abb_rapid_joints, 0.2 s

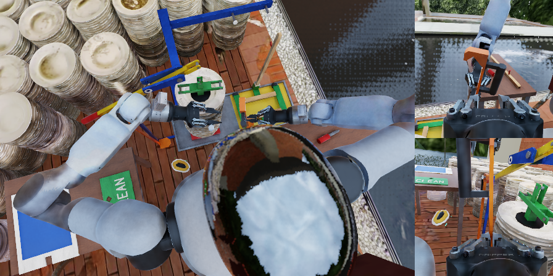R joints -145 -11 55 105 40 43 -14, 295 -178 554, 29 89 -36, 96 -26 14, 6. L joints 11 -36 38 -111 -48 11 52, 294 -57 679, -25 -90 -37, -97 24 6, 36. Camera 50 58 1474, 22 -6 -97, -28 -96 0
T_ROB_R: MoveAbsJ [-144.8,-10.6,54.9,104.8,40.4,43.3,-14.1], vmax, fine, tool0;
T_ROB_R: g_MoveTo 6.0;
T_ROB_L: MoveAbsJ [11.1,-35.5,38.3,-110.5,-48.3,11.5,52.5], vmax, fine, tool0;
T_ROB_L: g_MoveTo 36.3;

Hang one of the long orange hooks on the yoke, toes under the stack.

T_ROB_R: MoveAbsJ [-155.0,-18.5,62.8,99.7,46.8,46.7,-17.5], vmax, fine, tool0;
T_ROB_R: g_MoveTo 0.0;
T_ROB_L: g_MoveTo 35.7;
